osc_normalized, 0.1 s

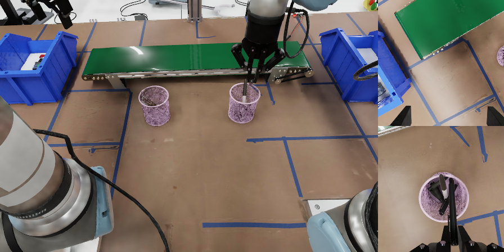R 390 -140 174, -7 2 -100, -25 -97 0, 12. L 477 360 293, 4 -3 -100, -49 -87 0, 89. Camera -123 23 614, 63 1 -78, -1 -100 -3

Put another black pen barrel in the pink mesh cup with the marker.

[0.016, -0.002, -0.031, 0.015, 0.048, 0.000, 0.99, 0.000, 0.000, 0.000, 0.000, 0.000, 0.000, -1.00]
